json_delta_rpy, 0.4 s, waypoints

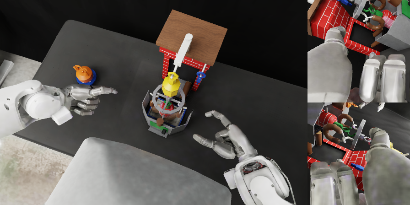R 368 -119 217, 7 91 -41, -88 25 41, 83, tips -59 -51 199, -59 -148 197, -22 -77 96, -3 -81 91, 17 -87 82. L 397 195 209, 17 -99 -1, 30 6 -95, 73, tips -52 63 198, -52 147 197, -17 82 97, 2 84 90, 22 86 82. Camera 197 -12 875, 30 9 -95, 28 -96 0

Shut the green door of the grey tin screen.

{"right": {"position": {"x": 42.1, "y": -101.7, "z": 40.7}, "rotation": {"roll": 2.9, "pitch": 15.3, "yaw": 10.5}, "grip": 1.00, "thumb": {"thumb_x": -1.9, "thumb_y": 5.0, "thumb_z": -0.9}, "index": {"index_x": -2.9, "index_y": -6.1, "index_z": -1.4}, "middle": {"middle_x": -0.1, "middle_y": -0.1, "middle_z": -0.1}, "little": {"little_x": -0.1, "little_y": -0.1, "little_z": -0.1}}, "left": {"position": {"x": 32.2, "y": 50.3, "z": 45.9}, "rotation": {"roll": 15.9, "pitch": -15.3, "yaw": -24.0}, "grip": 0.99, "thumb": {"thumb_x": -4.0, "thumb_y": -9.9, "thumb_z": -1.0}, "index": {"index_x": -6.1, "index_y": 12.7, "index_z": -2.4}}}
